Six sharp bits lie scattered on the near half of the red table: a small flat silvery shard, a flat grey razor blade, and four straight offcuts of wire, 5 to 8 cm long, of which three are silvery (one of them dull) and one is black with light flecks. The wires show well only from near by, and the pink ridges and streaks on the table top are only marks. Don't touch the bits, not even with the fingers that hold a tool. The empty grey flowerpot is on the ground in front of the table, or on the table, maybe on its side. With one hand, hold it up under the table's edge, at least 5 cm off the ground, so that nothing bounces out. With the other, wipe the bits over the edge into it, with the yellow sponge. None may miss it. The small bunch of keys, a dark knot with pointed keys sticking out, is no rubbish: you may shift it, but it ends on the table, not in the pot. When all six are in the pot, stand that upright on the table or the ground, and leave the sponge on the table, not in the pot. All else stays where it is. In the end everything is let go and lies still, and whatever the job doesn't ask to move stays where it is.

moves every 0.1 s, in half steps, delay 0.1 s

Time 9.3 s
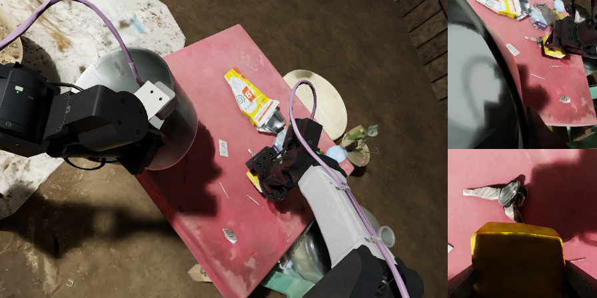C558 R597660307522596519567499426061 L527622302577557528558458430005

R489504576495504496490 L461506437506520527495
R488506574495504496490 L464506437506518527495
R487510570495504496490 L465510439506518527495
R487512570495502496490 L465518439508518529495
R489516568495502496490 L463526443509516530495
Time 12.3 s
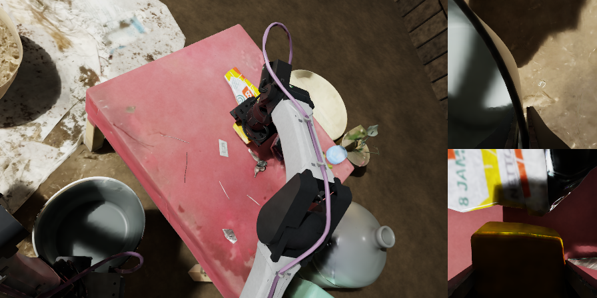C558 R591665340524596517567496426061 L506700247531594512501512401005

L492584520496514501495
L495582525496518501495
L507574539496524501495
L518568548496530501495
L531552556494540499495
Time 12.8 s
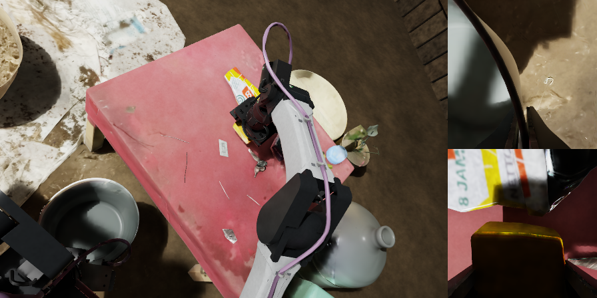C558 R591665340524596516567496426061 L503716252529595507492510401005

L537540557496548498495
L527522540498540497495
L524512532499542496495
L520508530502540496495
L515508533503538498495
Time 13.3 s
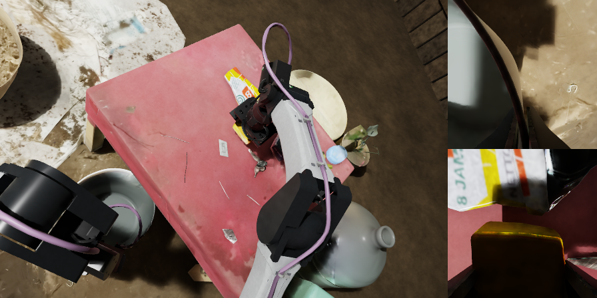C558 R591665339524596516567496426061 L510722262532595498470508405005

L510510536504530499495
L504508531503526501495
L501506523503524501495
L497506521503520501495
L497506521504516502495
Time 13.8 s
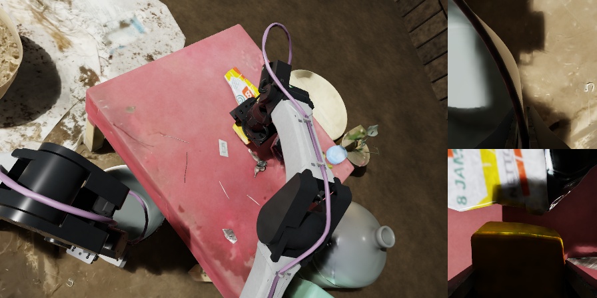C558 R591665339524596516567496426061 L513722268534594495459510410005

L496506519502514503495
L497506521502514503495
L499506520501514502495
L497506514501510502495
L496506508499506503495
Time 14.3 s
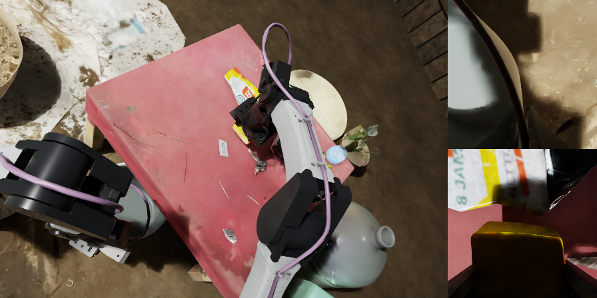C558 R591665339524596516567496426061 L514722272534594494452512413005

L494506502
L494506502
L492506503
L493506505
L495506503
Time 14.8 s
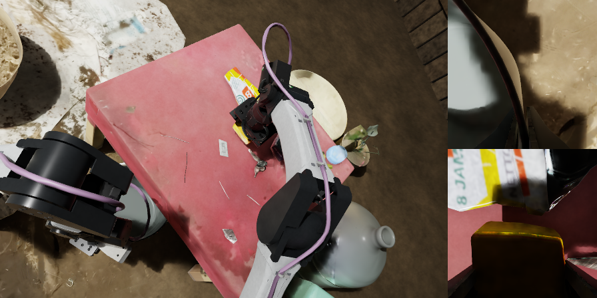C558 R591665339524596516567496426061 L514722271533594493450512414005

L495504503
hold
hold
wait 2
R499520498500510500490 L507500495500490500495
R495542493500518500490 L514498488500480500495
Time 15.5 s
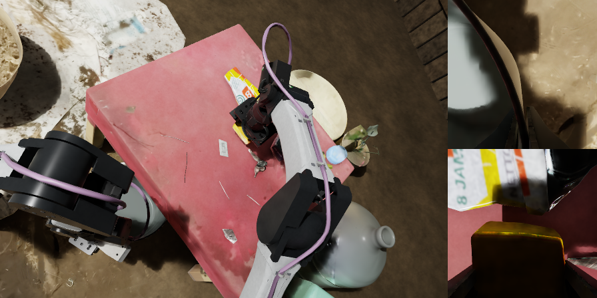C558 R591666339524596516567496426061 L513723272533594493450511414005

R479546480500520500490 L524498481500468500495
R463544467500518500490 L529498478502458499495
R446520460503512498490 L522498483503460501495
R431506448503510501490 L513500494504462502495
R415510437496506505490 L503504505505466504495
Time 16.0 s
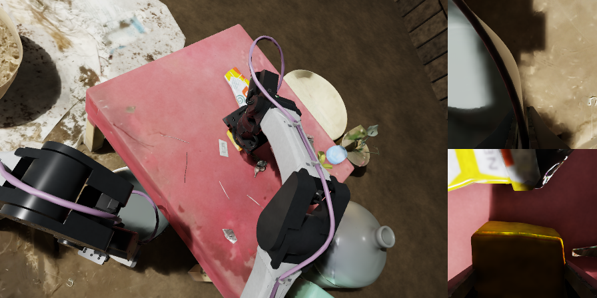C558 R586671334528595517560497420061 L520722266535594497465510407005

R409514434495504506490 L498504508505476504495
R410512436495506506490 L497504509507484503495
R410514433495506506490 L494502509507488503495
R410514433495506506490 L497502507506492501495
R411514430495508506490 L499500506504494499495
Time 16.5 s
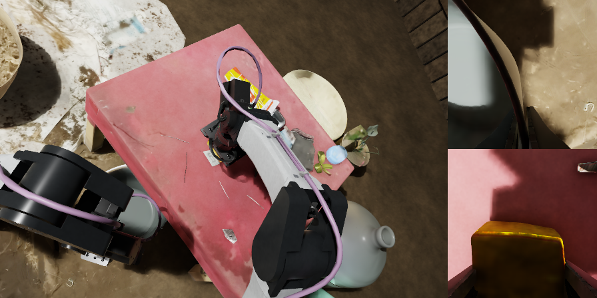C558 R572671325529594517560496420060 L519722267533594500473509404005

R413514429493508507490 L501500504504494499495
R413514429493508507490 L501500504504496499495
R413514426493508507490
R413514426493508507490
R413514426491508508490
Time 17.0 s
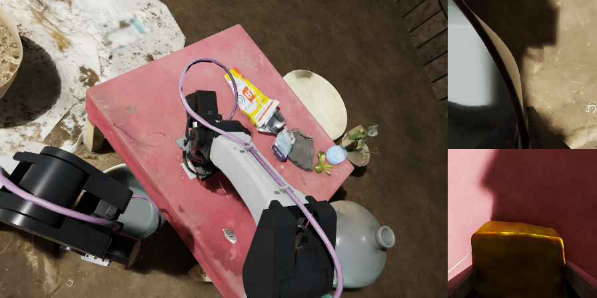C558 R556671314530594518559497419060 L520722268533594503476511404005

R415514425491508508490
R419514424491508508490
R422514425488508508490
R425514426488508508490
R434506432487508506490
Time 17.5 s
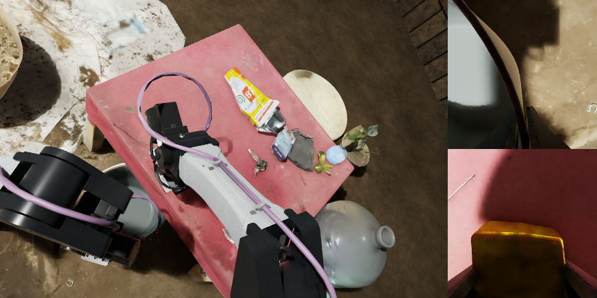C558 R543670306529594519558499419060 L519722268533594503476512404005

R439498433487508506490
R462474456487502506490
R485448481489498505490
R510446529494484502490
R524450566500472500490
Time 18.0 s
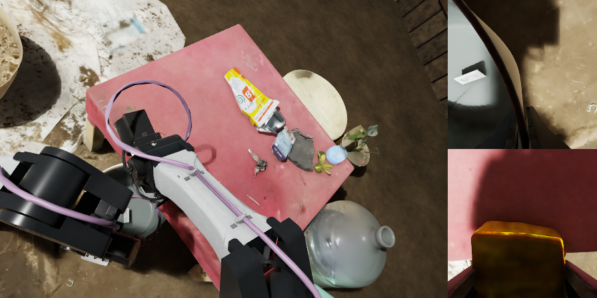C558 R533669299526596514559496420060 L519722268533594503476512404005

R532470582499458498490
R532490582497450495490
R526506584494446495490
R523516586494442495490
R522514589495442496490
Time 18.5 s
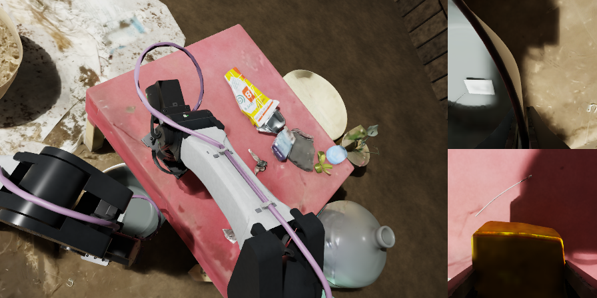C558 R539663314520596521575498434060 L519722268533594503476512404005

R523510593498442497490
R521506595499442498490
R518508594499442498490
R518516590498442497490
R520522586496442498490
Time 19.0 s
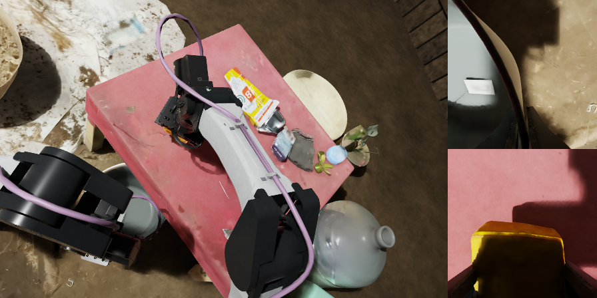C558 R544663333513595527592499461060 L519722268533594503476512404005

R515546550493454497490
R509566520493466497490
R500560471492488498490
R496548445494506499490
R489526427500524500490
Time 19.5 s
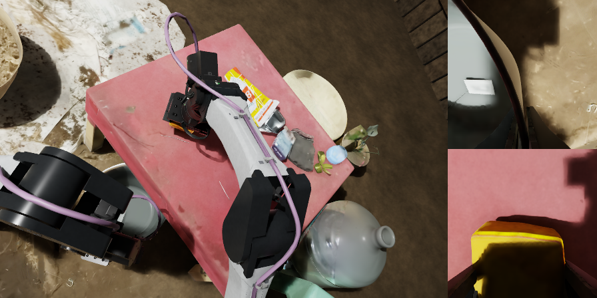C558 R548670339509596528598497480060 L519722268533594503476512404005

R484510409498536501490
R478514397491544501490
R474516399491548501490
R470516397492552503490
R466514394492554503490
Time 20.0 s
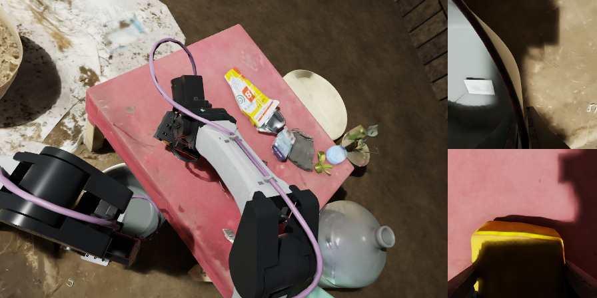C558 R544670324516594529591497459060 L519722268533594503476512404005

R462516395491554504490
R458516400491554504490
R458516403488546503490
R458516403486540505490
R462504410485528503490
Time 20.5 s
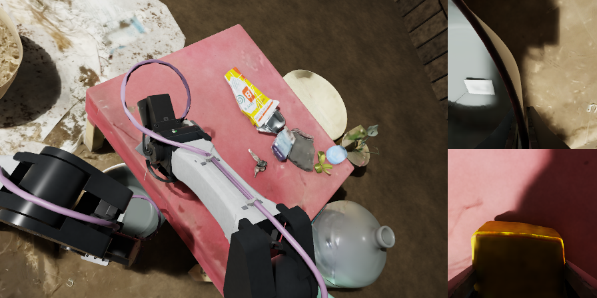C558 R536670312522594527578499438060 L519722268533594503476512404005

R467492416485518503490
R494470434487516502490
R522448454490518500490
R560450474496526501490
R586462480497532499490
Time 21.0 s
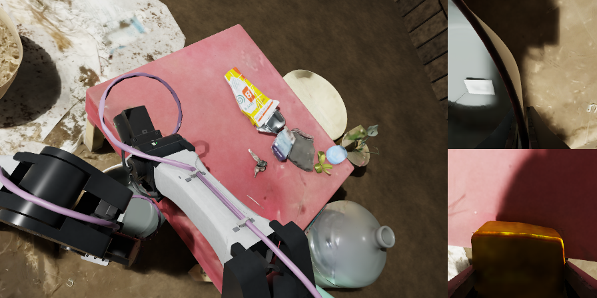C558 R531667300522596519572497431060 L519722268533594503476512404005

R600482480496536498490
R601494474495536496490
R595496476496534498490
R593492480499534498490
R592490483502534499490
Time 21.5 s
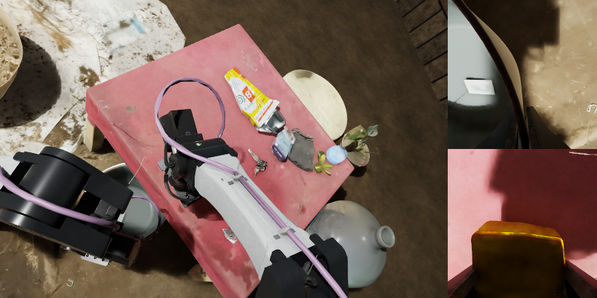C558 R551665297526596512553496415060 L519722268533594503476512404005

R592490486502534499490
R589490485502534499490
R591490488502534499490
R590492487502534499490
R589492485501532497490
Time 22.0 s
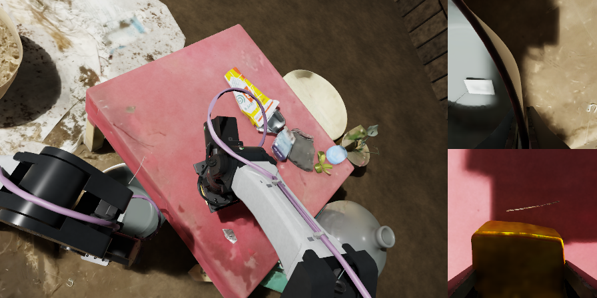C558 R568665295528596506535496406060 L519722268533594503476512404005

R589492485501532497490
R589492485501532497490
R591492484501532497490
R591492484501534497490
R592494486501534497490
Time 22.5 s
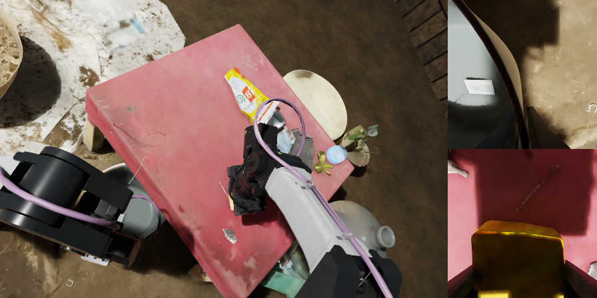C558 R587665292528596499511496401060 L519722268533594503476512404005

R590494489501532497490
R592494493501532497490
R591500491498532497490
R586504487494532499490
R560506488494522499490
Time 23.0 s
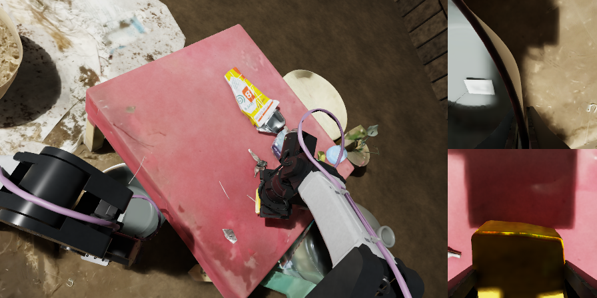C558 R605664291528596496489499401060 L519722268533594503476512404005

R550504488493520500490
R541504486493516500490
R544504489493516500490
R541506486493516500490
R534506486493514500490
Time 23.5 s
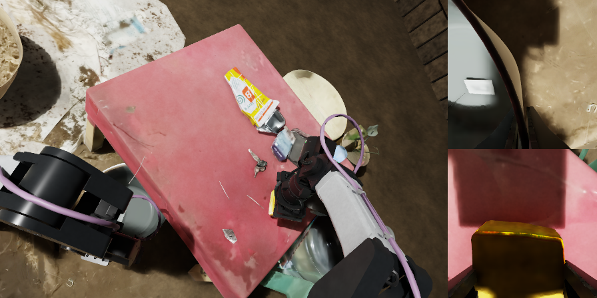C558 R613664290528596493480499402060 L519722268533594503476512404005

R526506489493512500490
R525504490493510500490
R523506491493510500490
R525506490493510500490
R520506491493510500490
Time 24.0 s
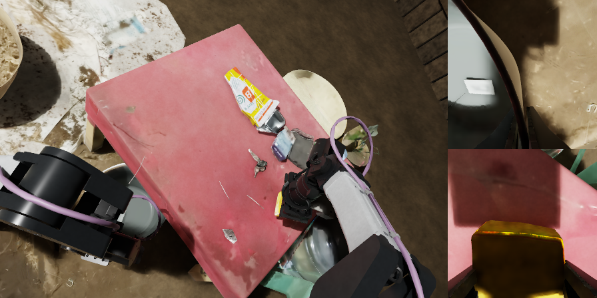C558 R618664290527596492474499403060 L519722268533594503476512404005

R518506490493508500490
R513504491493506500490
R510506490493504500490
R509506492493504500490
R508506490493504500490
R509506492494504499490
R509506492494504499490
R507504493494504499490
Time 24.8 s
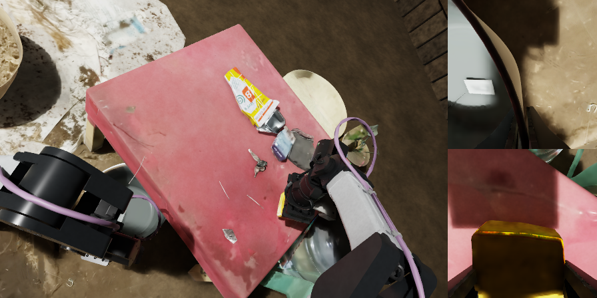C558 R620664289526596490471498404060 L519722268533594503476512404005

R505502494
R504498495
R502498496
hold
hold
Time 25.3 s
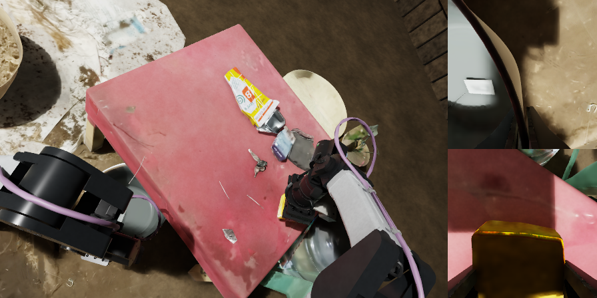C558 R620665289527596488470496405060 L519722268533594503476512404005

hold
hold
R497520507500502500490
R493542512500504500490
R474550518
R456548525503498501490
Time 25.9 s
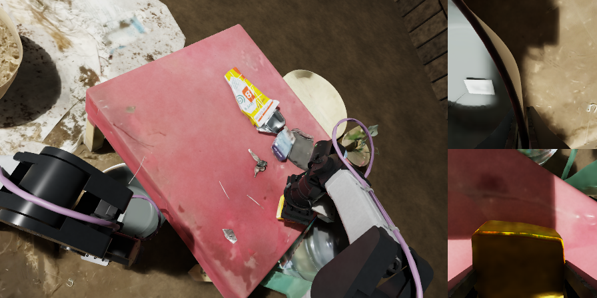C558 R620667289526595486468495405060 L519722268533594503476512404005

R430530529504490499490
R414518530504486499490
R410510528503484501490
R396508528505482507490
R379510529506480513490
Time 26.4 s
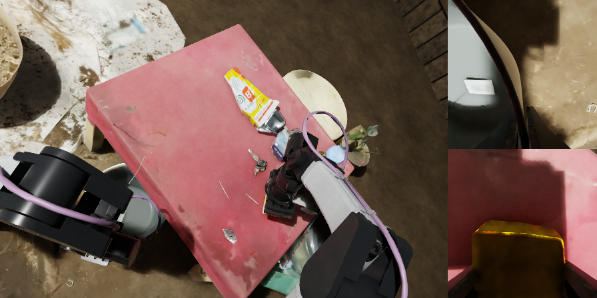C558 R611671293534593486474495404060 L519722268533594503476512404005

R371512528506480515490
R368512523505480518490
R368512516505482518490
R369514510504482519490
R368514506504482519490
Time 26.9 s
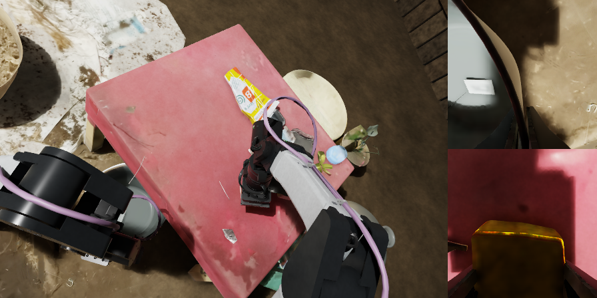C558 R594671298538592491488495401060 L519722268533594503476512404005

R367514501502482521490
R367514497502482521490
R366514492500482522490
R366514488500482522490
R367514487500482522490
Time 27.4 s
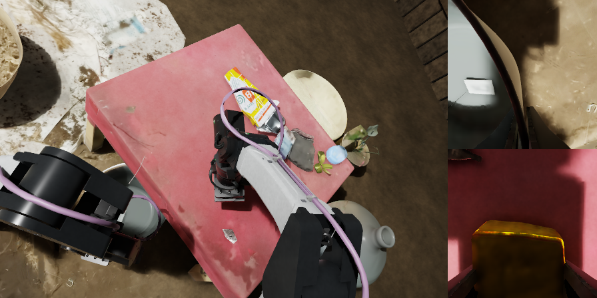C558 R576670300539592497502496400060 L519722268533594503476512404005

R367514482499482523490
R367514480497484521490
R369514478497484521490
R375514477496486522490
R382516477496488522490
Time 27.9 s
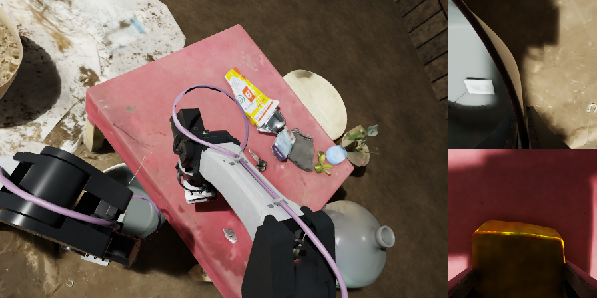C558 R558670299539592503516496401060 L519722268533594503476512404005

R391516475495492521490
R400516474494494516490
R403514472493496512490
R406514470493500512490
R432484479494500509490
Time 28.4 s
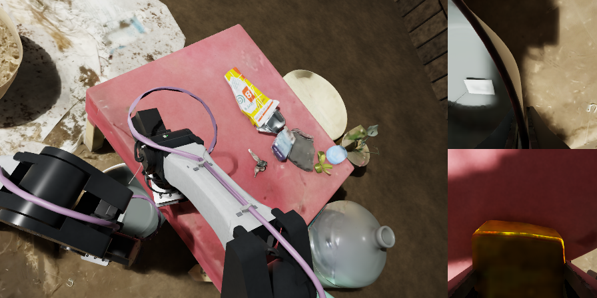C558 R539671297533594506523498403060 L519722268533594503476512404005

R462454487493500507490
R486450519493484505490
R499462542492468503490
R508482558491454501490
R510500564489444498490
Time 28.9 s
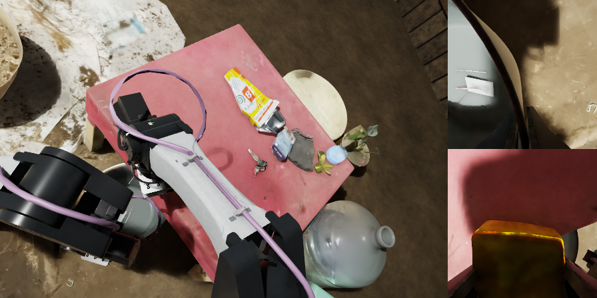C558 R533662303528595511532501405060 L519722268533594503476512404005

R506514566489438498490
R501514565492438498490
R494508555496448501490
R491506550497454502490
R487506545498460504490
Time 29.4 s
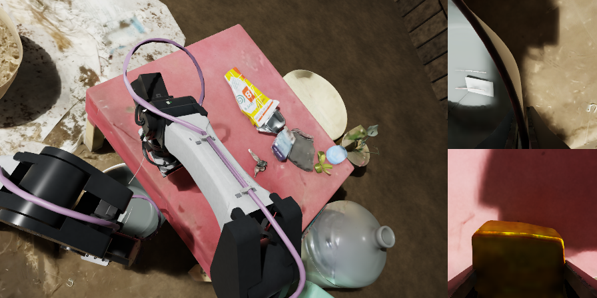C558 R536664313528595514556496417060 L519722268533594503476512404005

R488508542498464504490
R489508537499470506490
R487506531499474506490
R486506526499478506490
R486506526499480506490
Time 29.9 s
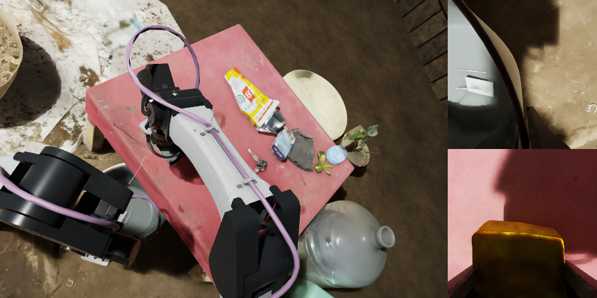C558 R537664320526595517569494428060 L519722268533594503476512404005

R486506526502480506490
R488508525502480506490
R488506521502484506490
R485506517500488507490
R485506513500490507490
